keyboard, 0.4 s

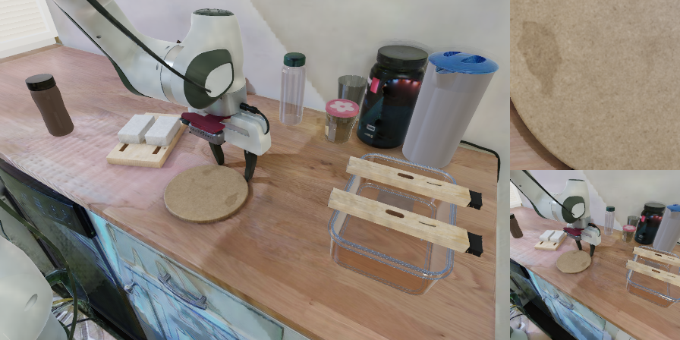R -54 452 592, 5 100 7, -79 0 61, 79. Camera 468, -1 62 79, 100 1 0

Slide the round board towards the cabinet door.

> a34 s47 k2 e1 j2
